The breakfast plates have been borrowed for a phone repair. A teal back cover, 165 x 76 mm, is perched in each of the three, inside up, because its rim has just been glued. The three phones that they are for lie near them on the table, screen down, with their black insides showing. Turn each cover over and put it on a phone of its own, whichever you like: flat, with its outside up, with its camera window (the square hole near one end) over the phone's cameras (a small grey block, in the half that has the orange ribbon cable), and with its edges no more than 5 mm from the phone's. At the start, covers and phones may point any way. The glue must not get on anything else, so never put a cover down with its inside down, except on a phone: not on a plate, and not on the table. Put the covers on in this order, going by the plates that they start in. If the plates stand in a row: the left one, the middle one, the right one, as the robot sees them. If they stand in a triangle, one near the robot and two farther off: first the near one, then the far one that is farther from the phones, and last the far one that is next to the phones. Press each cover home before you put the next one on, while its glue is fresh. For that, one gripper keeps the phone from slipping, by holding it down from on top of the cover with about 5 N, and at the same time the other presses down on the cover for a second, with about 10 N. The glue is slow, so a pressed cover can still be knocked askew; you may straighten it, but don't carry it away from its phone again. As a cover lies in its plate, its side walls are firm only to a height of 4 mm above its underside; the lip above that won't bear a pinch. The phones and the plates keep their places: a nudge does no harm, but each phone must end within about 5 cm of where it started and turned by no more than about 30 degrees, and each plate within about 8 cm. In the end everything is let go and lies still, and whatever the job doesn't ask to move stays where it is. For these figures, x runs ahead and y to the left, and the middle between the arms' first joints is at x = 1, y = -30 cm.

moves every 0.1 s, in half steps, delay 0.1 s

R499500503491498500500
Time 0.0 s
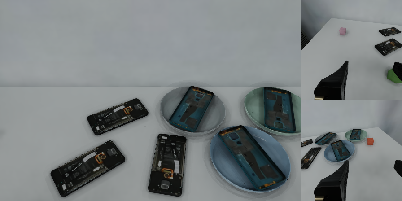C543 R586597287507539592599508490100 L428601282491551586599498511100

R495502504484498498500
R489504516463492496500
R482504528447486493500
R472508550436480493500
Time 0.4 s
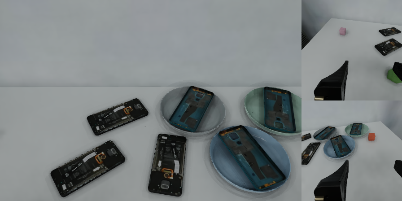C543 R585599287505552585599506491100 L428601282491551586599498511100

R463512564434474490500
R450520585436468489500
R440526598440462487500
R430534614448458490500
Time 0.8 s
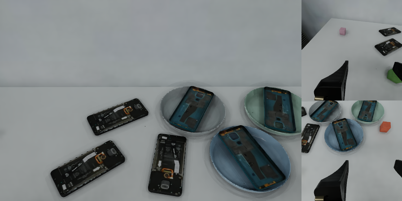C543 R579601298497580560600500504100 L428601282491551586599498511100

R423538623455458491500
R430544609466464493500
R440544592478470494500
R461544561486480497500
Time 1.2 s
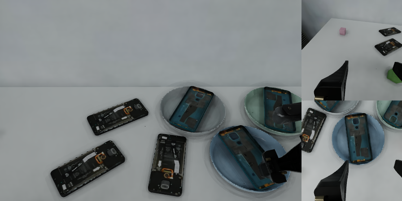C543 R567608317491592537597499526100 L428601282491551586599498511100

R474542540491486500500
R484530524496492500500
R488520518
R494508516
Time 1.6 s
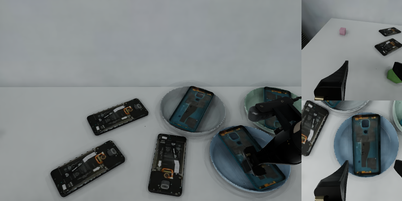C543 R563615323489595530594500533100 L428601282491551586599498511100

R496502511
R498498510
R497496508
R497498508
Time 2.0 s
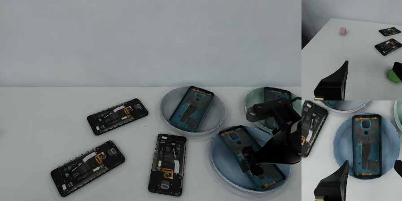C543 R563616324489595530594500533100 L428601282491551586599498511100

R497498508
R499498507
R499496507
R499496507
R497496508
R496498506
R499496507
R499498507
R498498505
R492520517503496501495
R487542525505494502495
R488548523505494502500
R491544515
R497532503
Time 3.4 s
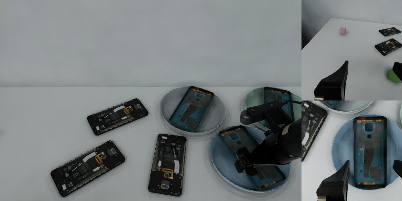C543 R561621327488594532594500535096 L428601282491551586599498511100

R500524500
R499514498
R499510498
R501508497
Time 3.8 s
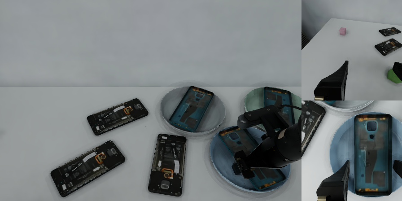C543 R561624328487594533593500536096 L428601282491551586599498511100

R501506497
R500506496
R500506496
R500506496
R500506496
R501506497
R501506497
R501504497
R501504497
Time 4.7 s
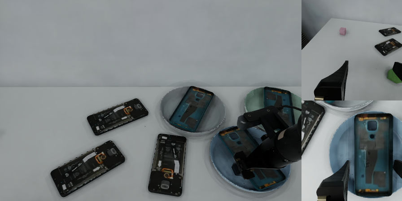C543 R561624328487594533593500536096 L428601282491551586599498512100

R501504497
R501504497
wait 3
L500498500493500499500
R499502498 L500498500488498497500
R499502498500500500472 L503494507471496493500
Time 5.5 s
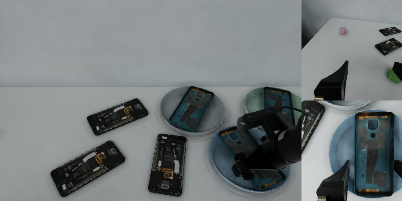C543 R561625327487594532593500536096 L428601282491552585599498512100

R500500500500500500472 L506486515458494490500
R500500500500500500485 L511482530451490482500
R500500500500500500492 L513484540450486476500
R500500500500500500492 L519484553453480468500
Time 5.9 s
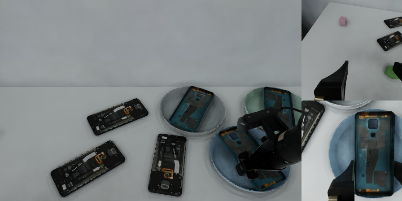C543 R561625327487594532593500536076 L428600284491571570599496516100

R500500500500500500492 L521484563455478463500
R499490498 L527480576463474455500
R499480498 L530478583467470449500
R476452504491506510490 L533474590473470444500
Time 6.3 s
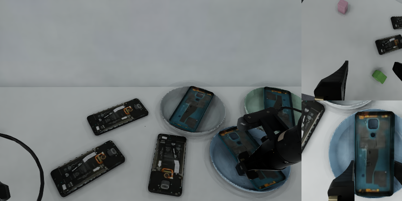C543 R561625327487594532593500536076 L431598295500587550593481533100

R453426512485510520490 L535472594479470442500
R412410528475518537490 L539470599482472440500
R380408535468526551490 L540468601486474438500
R358416536459530562490 L539466605489476435500
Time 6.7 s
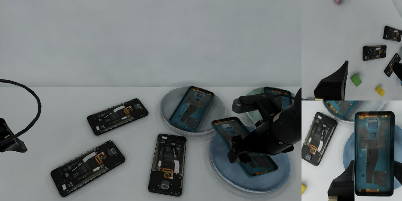C543 R553615330478594525594515530076 L436594310520589540576460552100

R350424531455530566490 L539464605491478434500
R347428530453530567490 L540464607492482432500
R347426530453530567490 L542462606494484431500
R346424533453530567490 L542460606497488429500
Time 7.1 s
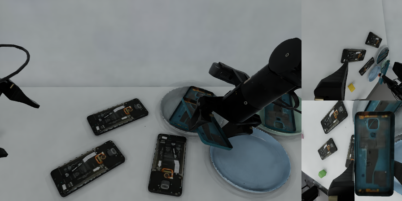C543 R529604337449585511586551505076 L440590328544580540549441564100

R348420532455528566490 L542458606500490430500
R348418532455528566490 L542456606503494431500
R348416532455528566490 L542454606505496432500
R349414534454528568490 L546458589507500442500
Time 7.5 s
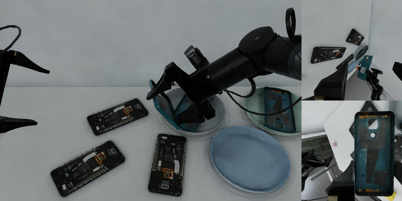C543 R504595344424564505562575476076 L446586346567560544519429568100

R351414535454528568490 L549464572508500453500
R366418533459526562490 L548472551507502466500
R381422532465524555490 L549476537508504473500
R405432528472520545490 L539480524507504482500
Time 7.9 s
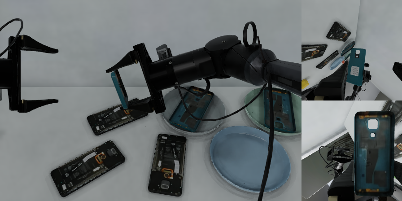C543 R481585350407536506528581448076 L452583357578542547500426567100

R424440525477516538490 L530482518505504487500
R448452516484510529490 L521484508505504491500
R465460509490506522490 L515484504504504494500
R482468504495504513490 L512486503505504496500
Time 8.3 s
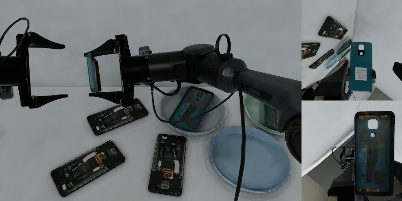C543 R468580354403521512508577436076 L455582360580537548496425566100

R492472501500502509490 L512488501505504496500
R497474499 L512488501505504496500
R499476498 L512488501503504497500
R498478496 L512490501503504497500
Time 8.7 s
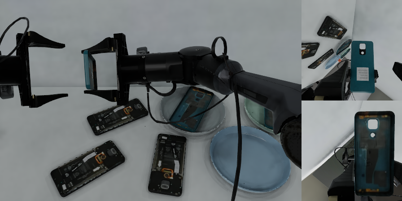C543 R467579355403518514504575434076 L455582360580537548495425566100

R498478496 L512490501503504497500
R498478496 L512490501503504497500
R498478496 L511490500503504497500
R498478496 L511490500503504497500
R498478496 L509490500503504497500
R498478496 L509490500503504497500
R498482496 L509490500
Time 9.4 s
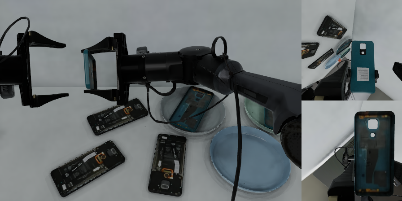C543 R467579355403518514504575435076 L455582360580537548496425565100

R500486496 L508490499
R499486494 L508490499
R500488496 L506492499
R500488496 L504494500
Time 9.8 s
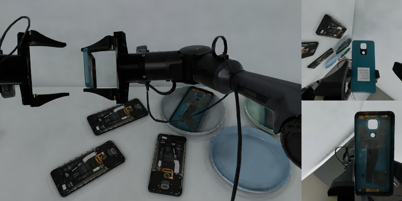C543 R467578355403517514504576435076 L455581360581536547495424565100

R499488494 L504494500
R499488494 L504494500
R500488496 L504494500
R499488494 L504496498
R499488494 L504496498
R499488494 L504498498
R500488496 L504498498
R499488494 L504498498
R500490496 L504498498
R500490496 L504498498
R500490496
R500490496
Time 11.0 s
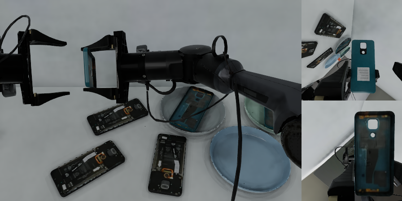C543 R467578355402517514503576435076 L456581360581535547495424565100

R500490496
R500490496
R500490496
R500492496
R499494498
hold
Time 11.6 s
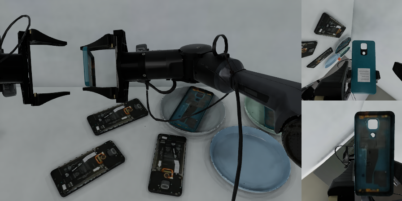C543 R467577354402516514504576435076 L456581360581535547496424565100

hold
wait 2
L518504505499502498495
L537510510500502496495
L550514515501504493500
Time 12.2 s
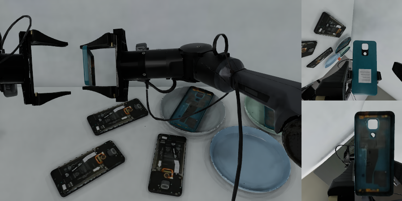C543 R467576354402516514503576436076 L458581360582534546495424565097

L554514518501502493500
L541512519
L531506517
L517502514
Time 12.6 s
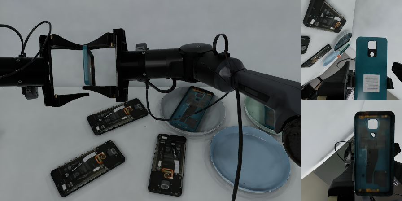C543 R467576354402516514503576435076 L467583361585531543494425565096

L507500512
L500500511
L496502511
L495500509
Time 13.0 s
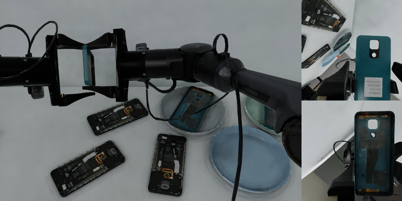C543 R467576354402516514503576435076 L469583362585530543494425565096

L495500509
L495500509
L495500509
L495500509
L495500509
L496500506
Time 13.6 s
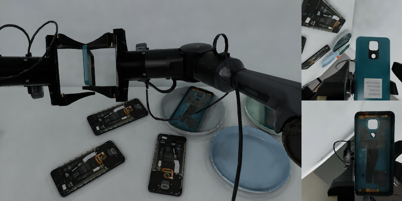C543 R467576354402516514503576435076 L469583363584531544494424565096

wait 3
L498500501
hold
L498500501500500500472
L498500501500500500472
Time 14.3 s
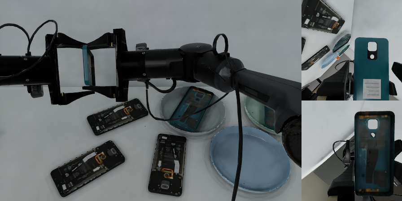C543 R467576354402516514503576435076 L469583363584531545494424565089

L498500501500500500485
L498500501500500500492
L498500501500500500492
L498500501500500500492
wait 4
R500502500500498500524
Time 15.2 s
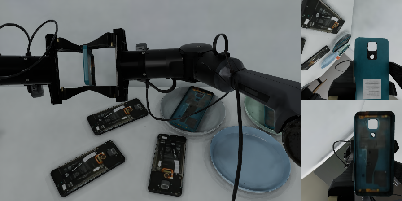C543 R467576355402516514503576435076 L469583363584531545494424565076

R499502498500498500524
R500502500500500500517
R501504502
R501504502
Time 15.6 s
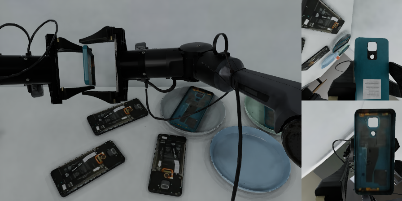C543 R467576354402515513504576436099 L469583363584531545494424564076

R501504502
R502504504
R502504504
R502504504
R511506504 L495502493503504503490
R518506507 L488504488506506508490
R543510508505500496500 L480512469518520521490
R562508508511498495500 L476520451529534531490
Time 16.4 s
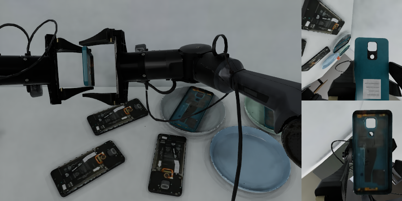C543 R467577353402516512505576435099 L468584363584532544496423563076

R566516506531492486500 L483526437537548540490
R556524499548488479500 L492530432543554544490
R536534488564480472500 L499530428545556548490
R524540481572474471500 L500528430548556549490
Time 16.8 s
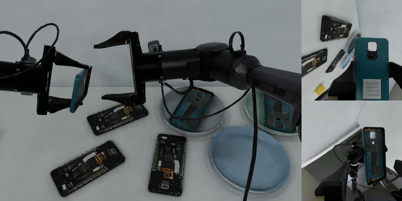C543 R476580354403521510513585449099 L465589355585543531527415545076

R522542480574470470500 L499530428545556548490
R522542480574468470500 L501534428545556548490
R522542481575466472500 L503536427543558549490
R522542481575464472500 L502536429544556551490
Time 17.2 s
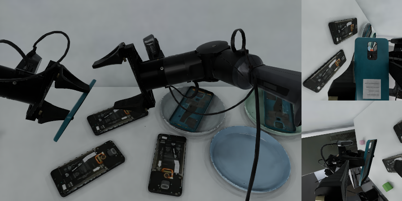C543 R478586350406534504533594490099 L464594345579558520557419511076

R520542480573462472460 L497538434546554550490
R520542480573460472460 L496538436546554550490
R519542479572456475460 L495540439546554550490
R519540479570454476460 L493538440547554552490
